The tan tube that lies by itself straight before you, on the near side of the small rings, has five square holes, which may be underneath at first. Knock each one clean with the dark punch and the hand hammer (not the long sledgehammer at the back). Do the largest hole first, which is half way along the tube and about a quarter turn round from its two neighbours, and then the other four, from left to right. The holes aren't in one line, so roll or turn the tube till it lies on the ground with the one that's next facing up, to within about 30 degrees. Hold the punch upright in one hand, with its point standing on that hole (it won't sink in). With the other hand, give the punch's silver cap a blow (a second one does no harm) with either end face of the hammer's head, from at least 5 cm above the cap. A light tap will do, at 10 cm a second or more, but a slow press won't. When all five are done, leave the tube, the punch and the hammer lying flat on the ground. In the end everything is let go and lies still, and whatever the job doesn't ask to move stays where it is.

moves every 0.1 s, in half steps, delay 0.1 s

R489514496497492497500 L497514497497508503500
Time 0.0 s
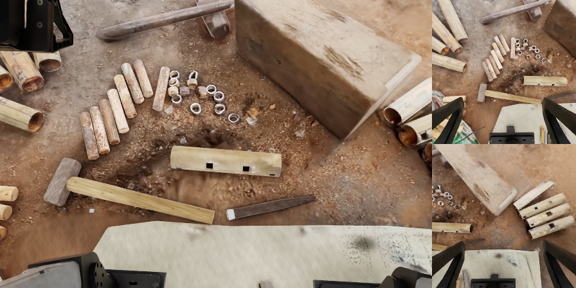C564 R579565316502587550600499497098 L443567320504588547600500493098

R478528493494482492500 L498526494495516507500
R459550485490466485493 L495548488492534512495
R443558480489452478493 L491558487492548518495
R431576472487440472489 L489574481491562523493
R424588470483432467492 L489582478491574526495
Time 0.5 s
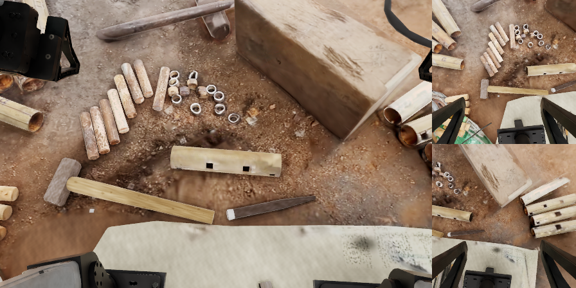C564 R571576313498591541599495516090 L442578318505592538598503478093

R425596467481428466490 L488590474489582528493
R426598469480426464493 L488590474489586528495
R427596470481426466490 L486592475488588529493
R426596471481426466493 L484590475489588530495
R426600471480426464490 L479592473488588532493
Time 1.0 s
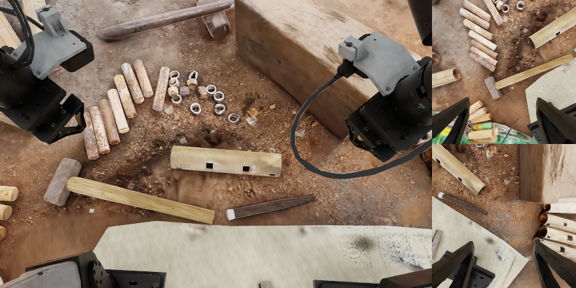C564 R552599305499597524575485564074 L439600313506597523575511435082

R426606471477426464493 L475596471485588531495
R426606471479426466490 L474598472483586533493
R425604474479426466493 L474602472480586533495
R424602473480426467490 L474602472479586531493
R424602473478426469493 L477600473478584532495
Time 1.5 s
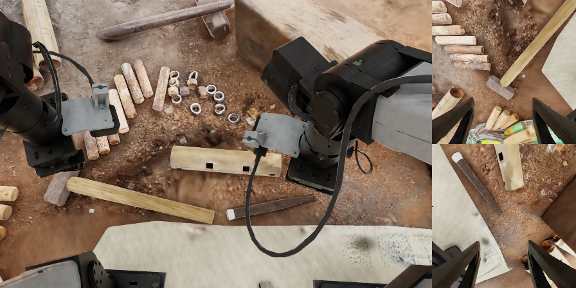C564 R535622298512599509529487595058 L435621308497599512531512406071

R434592475481434472492 L479588476479578528494
R442580478484440475495 L482576476481570527500
R454556486487454482495 L484554482486554520500
R462536496492466488500 L488536486487542516500
R468512509500480497500 L493518495492528509500
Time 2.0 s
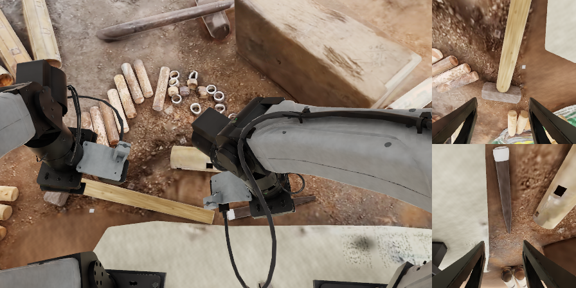C564 R524641291529596501488503599047 L432638304486599505490503401064

R472498516505488503500 L496508498494518505500
R477492517507492505500 L498502501497510503500
R479492515507494505500 L500500503498508501500
R479492515505494503500 L500500503501506502500
R479492515505496503500
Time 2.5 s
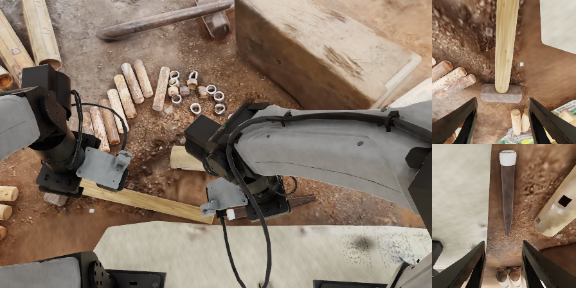C564 R523642291530595502483504598046 L431640303484599503482500402064

R483494511504496505500
R493498504
hold
hold
hold
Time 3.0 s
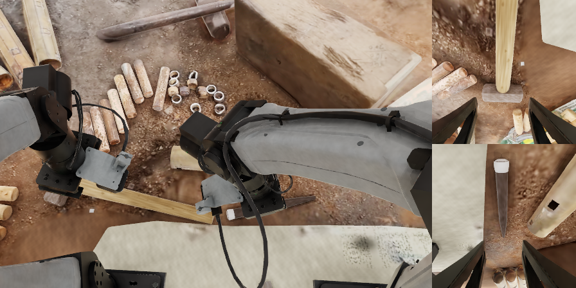C564 R521641292528596504481502598046 L431640304483599503480500402064

hold
R507516502 L498516501500500500491
R517532504 L494534502500500500491
R540564500 L487566498497498500493
R564592492494500490500 L484590493494498500500
R572600491491502487500 L484594487492498499500
R566592491492502488500 L483588483490498498500
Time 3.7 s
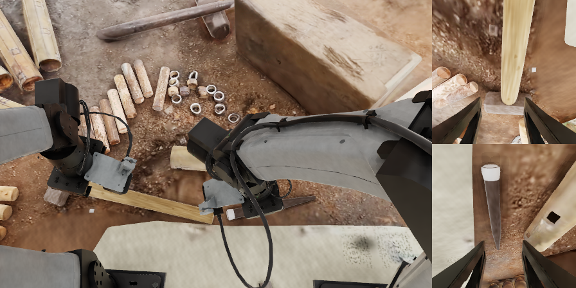C564 R521651295524597508480497598046 L430651306482598507478503402053

R552570490492500491500 L485566486493498498500
R546552487492500491500 L488548486493498498500
R539538487494502492500 L491534489495498497500
R538534489495502494500 L491530492
R534524487495504494500 L495522491
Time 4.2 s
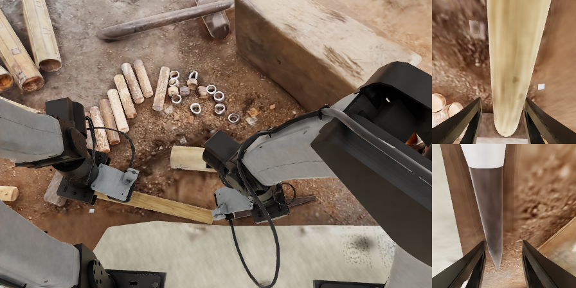C564 R526663296526596508478498598046 L428662306482598505478501402053

R534516484494504492500 L497514490
R530510485493504495500 L498506491
R530510485493504495500 L498506494
R527510485493504495500 L498506494
R527508485495504494500 L498506494
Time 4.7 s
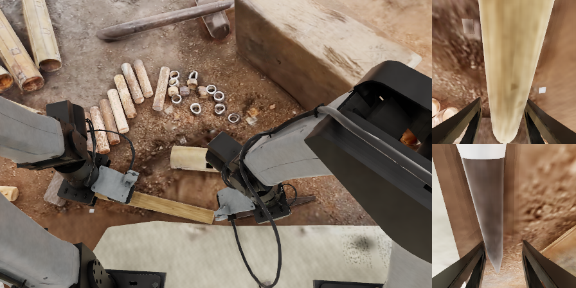C564 R527665295526596507478499598046 L428664305482598504478501402053

R519506489496504495500 L496504495
R512504492
R507502496
R505502496
hold
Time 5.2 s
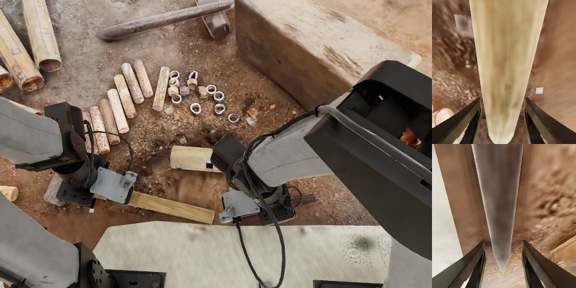C564 R530666294528596505480501598046 L427665304483598503480500402053

hold
hold
hold
R500500500500500500460 L501500502500500500460
R500500500500500500460 L501500502500500500460
R500500500500500500478 L501498502501500502467
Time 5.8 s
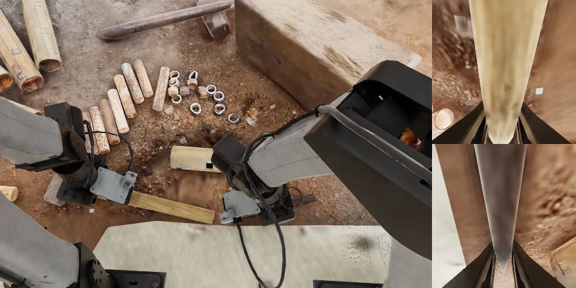C564 R530666294528596505480501598021 L427665304483598503479500402034

R498500501500500500482 L501500502501500502467
R500500500500500500482 L501500502500500500467
R498500501500500500482
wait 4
R501480502 L497480505501498502490
R504462502 L491460508501496502490
R508424503 L480418520506492500490
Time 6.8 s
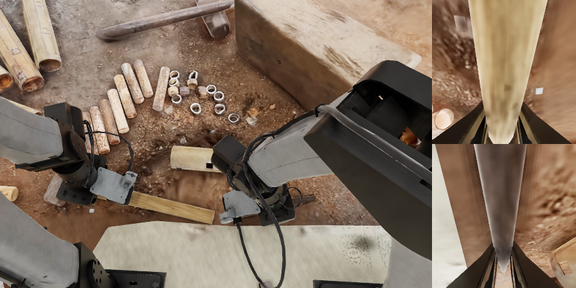C564 R531665293529596504480502598019 L427665303483599502479498402034

R502388511505500506490 L468378540514486501490
R488366526510498518490 L461334586538484502490
R478362532512498526490 L461310620558482500490
R460382537509500542490 L479306636577480492490
R449404533507500554490 L499314635587482481490
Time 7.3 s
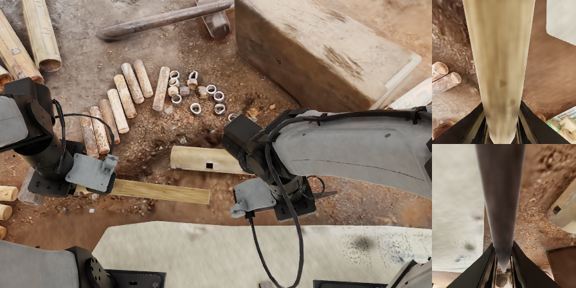C564 R535646292529596501482504598019 L424644304487599502488500401033

R434430530502502570490 L522328634594488472490
R423444527498500581490 L538328636599494465490
R413452524497500589490 L549324634605502463490
R406454517495498596490 L556314631608508460490
R409456504494498597490 L570308606607520459490
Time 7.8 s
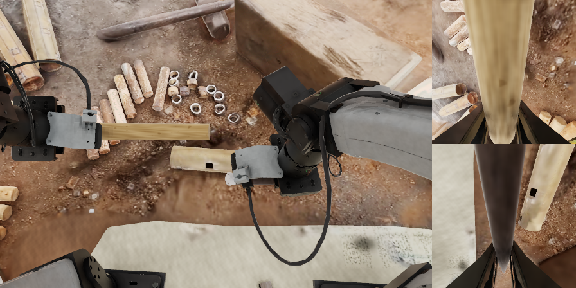C564 R526638299489599502490497599019 L425623323498588547497547412033

R408454500491496600490 L584314580601530455490
R405446500492496602490 L601318550596544455490
R403438501492496604490 L611314531596554458490
R405438497489496604490 L621312500594564465490
R410440490483496604490 L627312470589574471490
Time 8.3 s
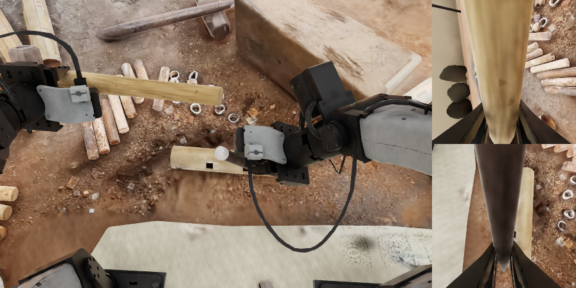C564 R513635305438578506498492600019 L435603336520550585498586450033

R422442483479494592490 L624326452577574476490
R434442475474492583490 L618342444568574481490
R450446472475490566490 L596368447551560486490
R466454469472488550490 L576394451536548487490
R478464469476488534490 L553416463523532490490
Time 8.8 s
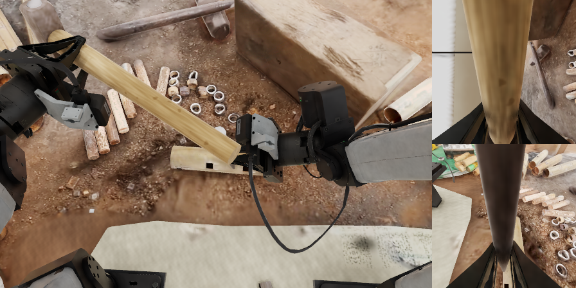C564 R501631309409541508506492600019 L451584333552510585496599491033

R485466473483488523490 L536430472516522491490
R489468478490488516490 L524436479513514494490
R489468481496488514490 L520436483513510497490
R489468483500488513490 L517436486513508497490
R490468485500488513490 L515436487514506498490
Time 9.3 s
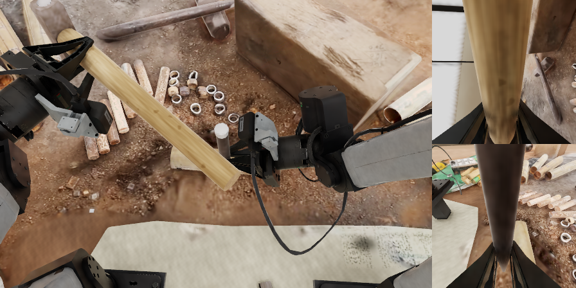C564 R500630307406535505506502600019 L454582330560506580499600494033

R491470487502488511490 L512440490513506500490
R492474491505490509490 L509454495509504498490
R495478497505494506490 L501466502
R497482503507498505490 L495472507
R498488504505500503490 L495478507
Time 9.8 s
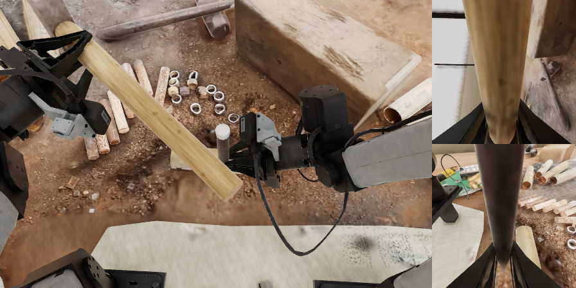C564 R499627305405530501502503600019 L456577328563501578500600498033

R500496503 L495486507
L497494505
L495498504
L497500503
hold
R500524503
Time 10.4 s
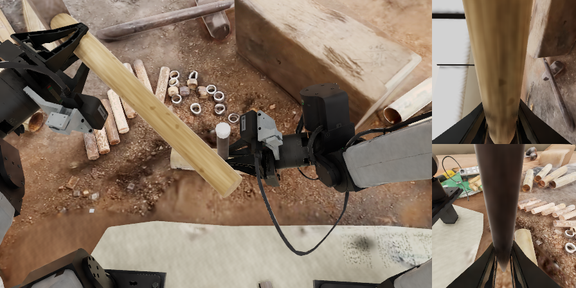C564 R499626305404529501501502600019 L456575328563500578500600499033

R498546507
R500584506493502495490
R503612503488502492490
R503598503488502492490
R502576506492504494490
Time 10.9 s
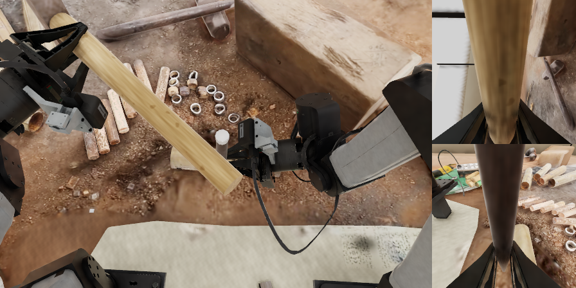C564 R498636307404528501501500600019 L456575329562500578500600499033

R501542510
R501526510
R499520508
R499518508
R499518508
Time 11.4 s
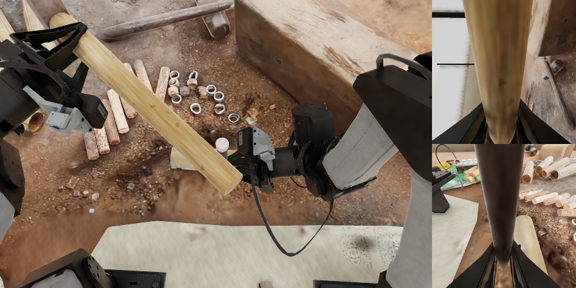C564 R499641307404529502502501600019 L456575329562500578500600500033

R500514506
R501508504
R501506502
hold
hold
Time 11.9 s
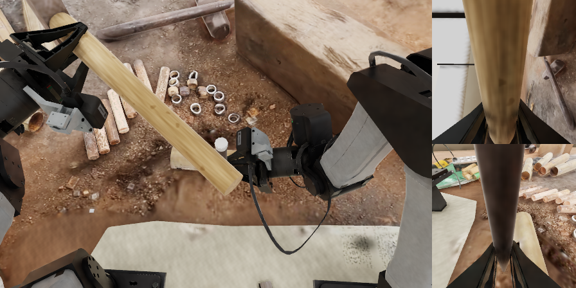C564 R499643307405530502503502600019 L456575329562500578500600500033

hold
hold
R501500507
R500500516500502500490
R501498517
R505498515500504500490
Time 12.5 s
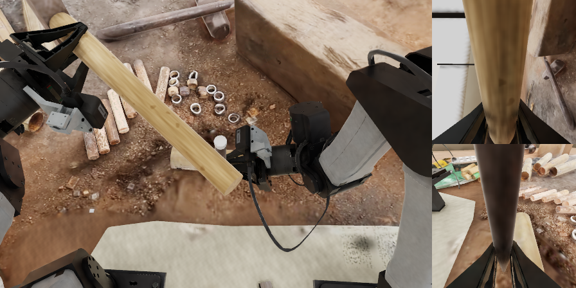C564 R498643309405530503503501600019 L456575329562500578500600500033

R506494516
R507488518500506500490
R505482522500508500490
R507476523500508500490
R505466530500508500490
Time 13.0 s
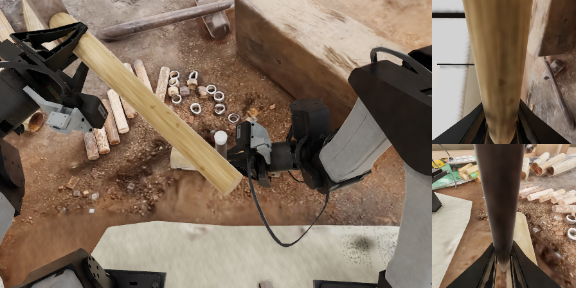C564 R498643311405531504505502600019 L456575329562500578500600500033

R506456537504510502490
R505448549508510503490
R506448556508512503490
R507452557510512502490
R507456554508512501490
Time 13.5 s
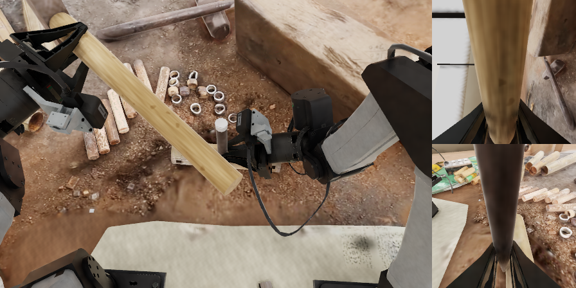C564 R499640316405531507509505600019 L456575329562500578500600500033

R506466537507510502490
R505470530508508501490
R506470526511506501490
R505472525511506501490
R505472525511506501490
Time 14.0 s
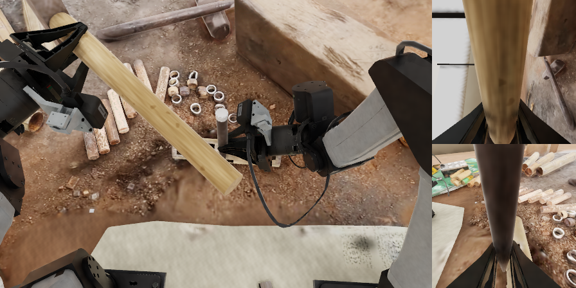C564 R499638318405531508510506599019 L456575329562500578500600500033

R505472525511506501490
R505476522510506499490
R501486510
R499496498
R499502496
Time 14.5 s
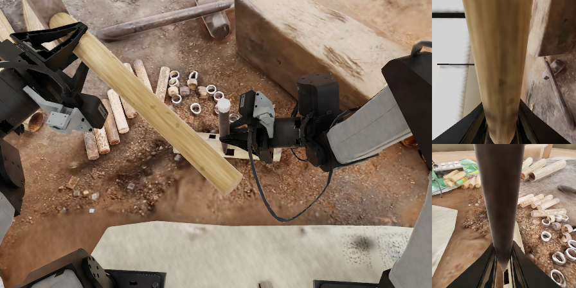C564 R500635322406530513514501599019 L456575329562500578500600500033

R499502496
R499502496
R499502496
R499500496
R499500496
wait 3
R500506487500496503490
R499512474500494503490
R498528473500494503490
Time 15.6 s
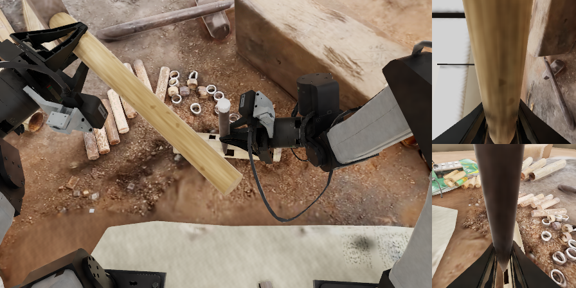C564 R500634322406530513514500599019 L456575329562500578500600500033

R501546473496494501490
R500560476490494501490
R502572475486498496490
R505570485484502493490
R506564495484506490490
